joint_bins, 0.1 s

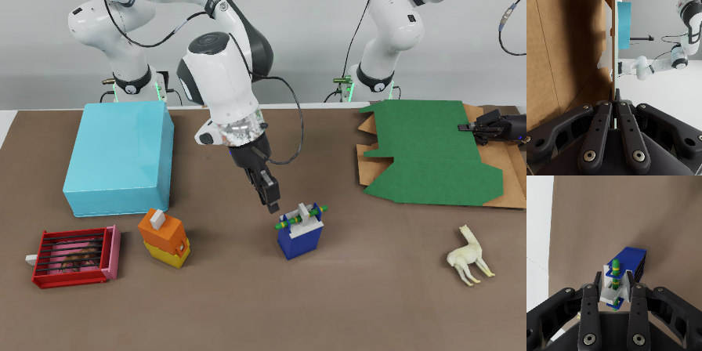R joints 38 19 -6 -100 10 143 93, 623 12 202, 33 29 -90, -84 -35 -42, 35. L joints 95 47 -47 -113 -15 77 50, 306 586 73, -10 -99 -10, -1 -10 99, 4. Camera 1052 -30 889, -59 4 -81, 4 100 2

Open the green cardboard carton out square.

128 128 128 128 128 128 128 100 129 122 125 126 124 125 122 1
